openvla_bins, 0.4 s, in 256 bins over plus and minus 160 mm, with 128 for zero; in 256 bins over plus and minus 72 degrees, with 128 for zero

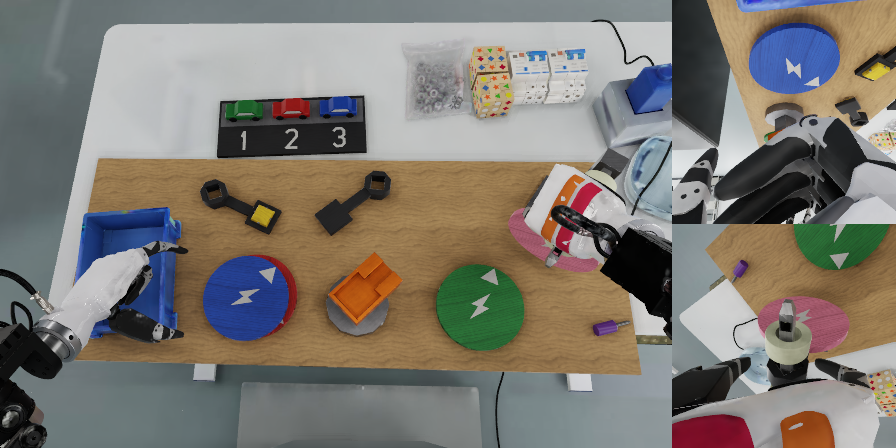R 290 7 673, 45 15 88, -77 -43 47, 58, tips -26 106 191, -28 181 198, -32 130 140, -50 131 138, -69 135 136. L -205 87 721, 71 21 68, -1 -95 30, 101, tips 26 90 191, 28 202 196, 33 132 139, 50 134 137, 68 137 135. Camera 875, -4 -35 -94

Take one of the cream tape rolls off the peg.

127 136 138 128 128 128 59 128 133 128 128 123 127 128 128 128 128 128 128 128 128 128 128 128 128 128 128 128 255 128 128 128 128 128 128 128 128 128 128 128 128 128 128 128
